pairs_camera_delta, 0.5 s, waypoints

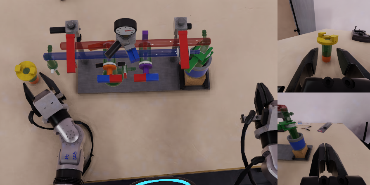R 260 -10 800, -8 -90 42, 100 -8 2, 3. L -256 -27 920, -59 -78 22, 81 -57 17, 42. Camera 927, 0 -28 -96

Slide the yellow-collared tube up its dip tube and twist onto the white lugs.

R: position x=+0 y=+0 z=+0 grip=-1 | L: position x=-15 y=-15 z=+20 rotation rx=+0.1 ry=+0.1 rz=-0.1 grip=+1
